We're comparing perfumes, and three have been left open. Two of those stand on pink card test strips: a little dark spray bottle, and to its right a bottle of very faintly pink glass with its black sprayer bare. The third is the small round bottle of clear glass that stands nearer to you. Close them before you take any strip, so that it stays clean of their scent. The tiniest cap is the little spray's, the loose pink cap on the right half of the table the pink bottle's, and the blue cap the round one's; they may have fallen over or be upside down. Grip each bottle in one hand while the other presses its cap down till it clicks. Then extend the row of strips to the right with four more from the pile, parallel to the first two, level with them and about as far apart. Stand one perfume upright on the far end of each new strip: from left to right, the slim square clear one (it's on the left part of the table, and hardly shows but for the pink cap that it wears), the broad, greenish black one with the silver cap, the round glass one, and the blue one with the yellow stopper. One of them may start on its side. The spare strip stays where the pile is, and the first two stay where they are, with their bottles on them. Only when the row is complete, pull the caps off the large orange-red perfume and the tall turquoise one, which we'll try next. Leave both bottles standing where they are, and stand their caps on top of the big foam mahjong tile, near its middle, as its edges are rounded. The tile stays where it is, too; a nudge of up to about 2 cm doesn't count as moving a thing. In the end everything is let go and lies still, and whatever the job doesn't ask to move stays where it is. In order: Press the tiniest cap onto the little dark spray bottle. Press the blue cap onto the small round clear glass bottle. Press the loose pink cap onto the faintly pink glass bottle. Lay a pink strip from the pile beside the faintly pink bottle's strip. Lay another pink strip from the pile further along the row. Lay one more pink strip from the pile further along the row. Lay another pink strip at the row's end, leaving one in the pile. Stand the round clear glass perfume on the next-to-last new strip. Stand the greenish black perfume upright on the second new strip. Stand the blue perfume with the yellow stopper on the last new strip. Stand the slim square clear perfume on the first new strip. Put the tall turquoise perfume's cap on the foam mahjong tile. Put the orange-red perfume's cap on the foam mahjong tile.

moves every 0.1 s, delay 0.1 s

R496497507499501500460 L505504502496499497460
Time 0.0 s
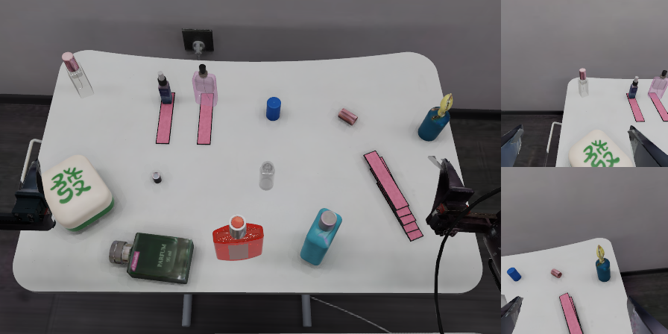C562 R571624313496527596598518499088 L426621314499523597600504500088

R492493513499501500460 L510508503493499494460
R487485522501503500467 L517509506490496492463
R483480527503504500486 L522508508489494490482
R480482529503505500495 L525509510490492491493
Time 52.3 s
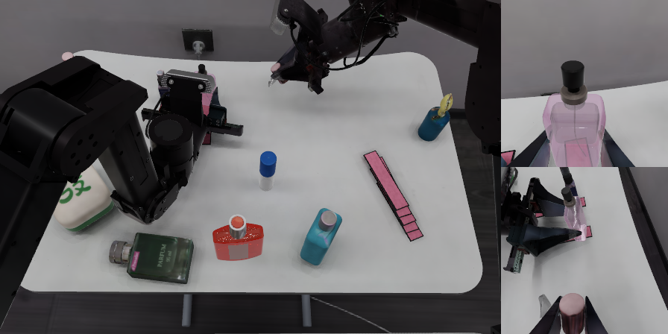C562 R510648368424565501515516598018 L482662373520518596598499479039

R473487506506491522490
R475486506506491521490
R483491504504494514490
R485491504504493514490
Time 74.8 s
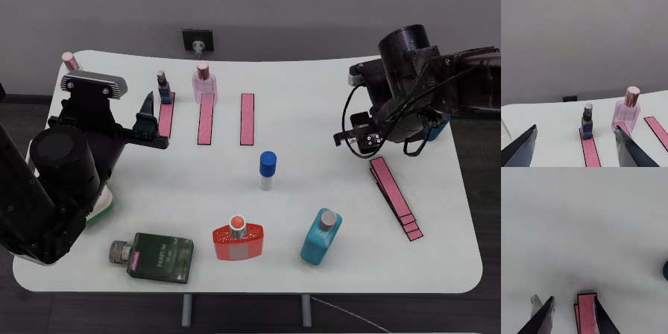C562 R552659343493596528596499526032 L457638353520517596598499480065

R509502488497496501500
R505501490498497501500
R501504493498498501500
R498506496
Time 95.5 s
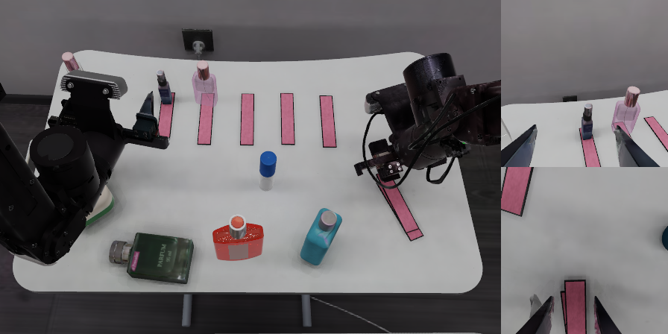C562 R558662333493596526595499530033 L457638353520517596598499480065

R499506499
R499504499
R499504499
R499504499
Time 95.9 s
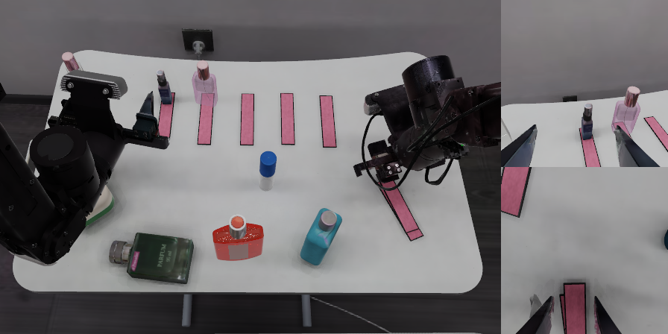C562 R558663334493596526595499530033 L457638353520517596598499480065

R499504499
R499502499
hold
hold
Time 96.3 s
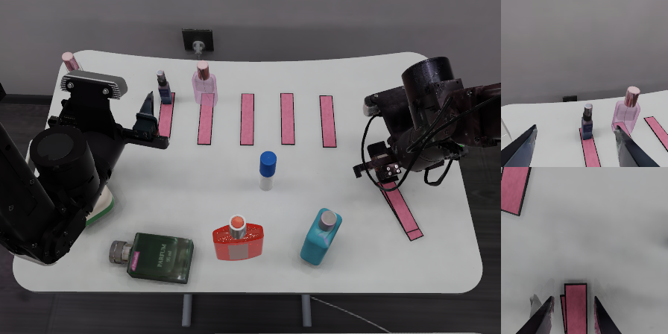C562 R557664333492596526595500531033 L457638353520517596598499480065

hold
R500507501500499500500
R499511502
R499511502
R499508503
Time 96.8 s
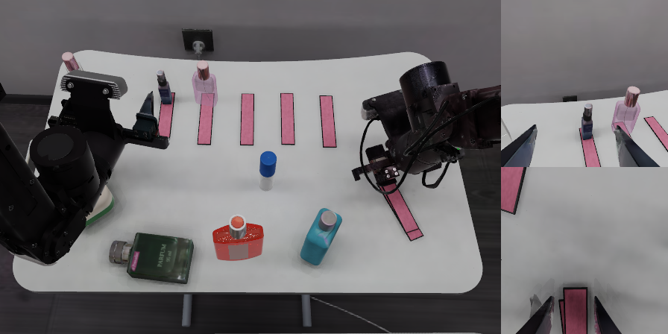C562 R557667333492597525595500532033 L457638353520517596598499480065

R499507502
R499507502500499500500
R500506502
R499506502
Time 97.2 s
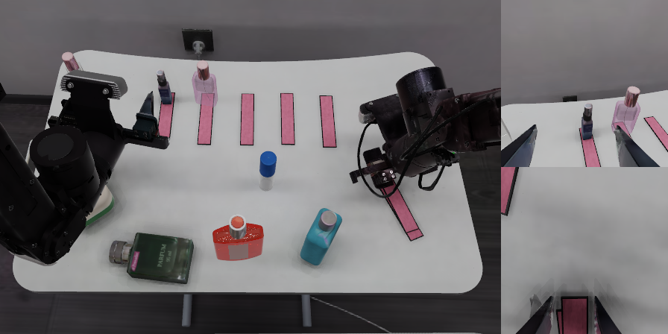C562 R557670334492596525595500532033 L457638353520517596598499480065

R499506503
R499504502
hold
R500501500499500500482
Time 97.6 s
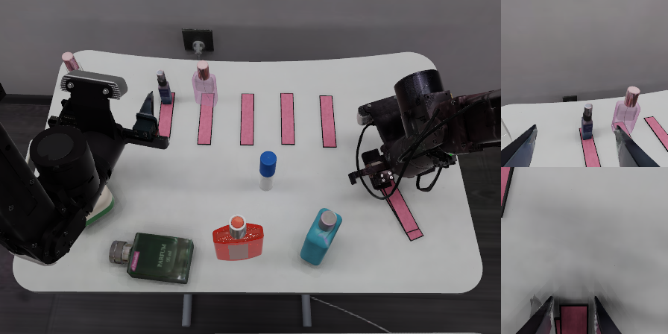C562 R557672334491596525595500532033 L457638353520517596598499480065

R501501500499500500482
R501501499499500500489
R500500498499500500494
R500501498499500500494
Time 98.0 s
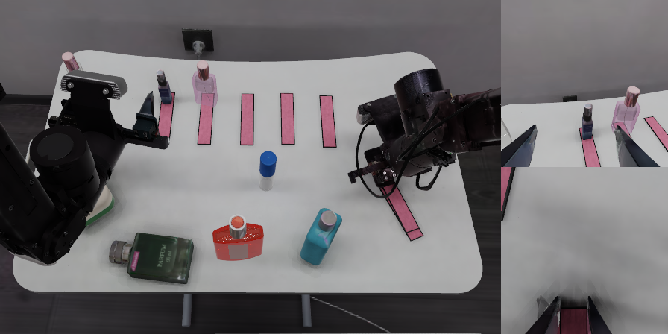C562 R557672335491596525595500533023 L457638353520517596598499480065

R500501498499500500494
R500500498499500500504
R500500498
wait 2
R500492501
R499484503
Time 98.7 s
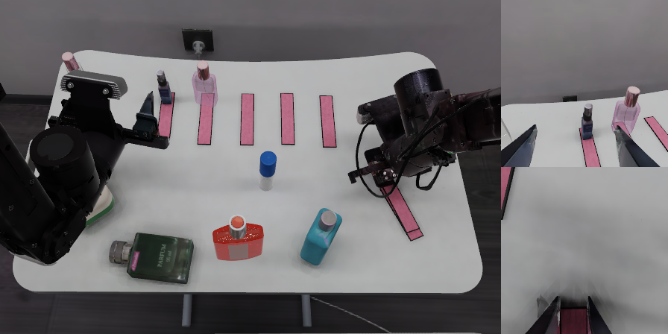C562 R557672334491597524595500533023 L457638353520517596598499480065

R498474514501503497500
R496468525503506493500
R495469530503509490500
R495473529502511489500
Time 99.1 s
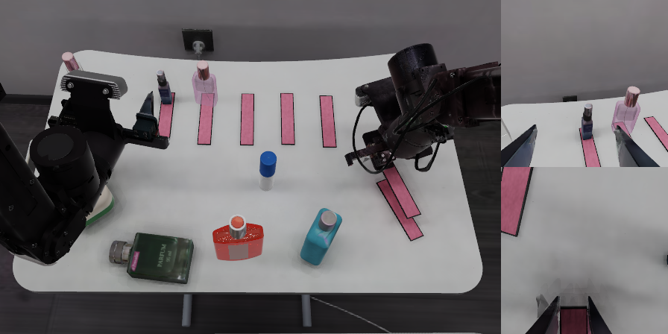C562 R555663340497597524595496530023 L457638353520517596598499480065

R495482532501510491500
R495489534501508493500
R497497537500506496500
R497502538499505497500
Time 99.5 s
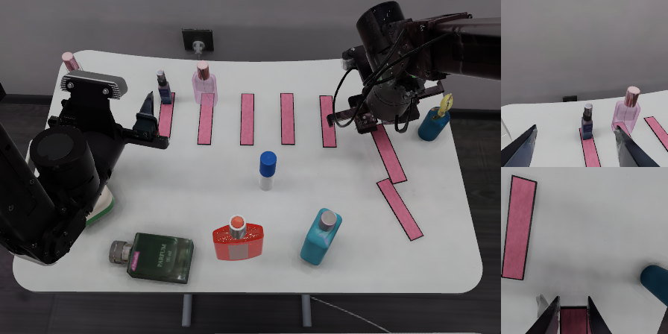C562 R552658352509597523597486521023 L457638353520517596598499480065

R499507538500506501500
R502508537501507503500
R502504524502506503500
R503503521504508506500
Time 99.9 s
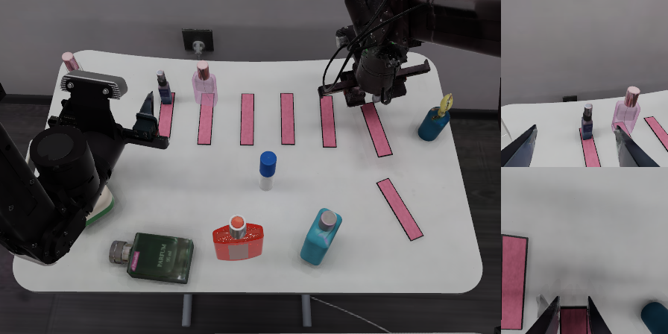C562 R552662364510597520598487514023 L457638353520517596598499480065

R504503522505509508500
R505504525506510509500
R504505520505508506500
R501505516505505505500
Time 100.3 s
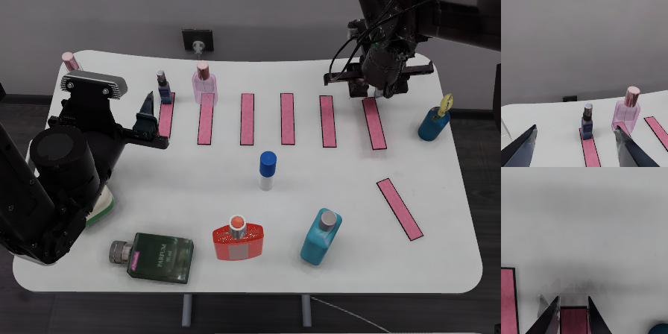C562 R554666370504598521600495504023 L457638353520517596598499480065

R500505513505503504500
R500503512505503503500
R501502510504503501500
R500502508503502501500
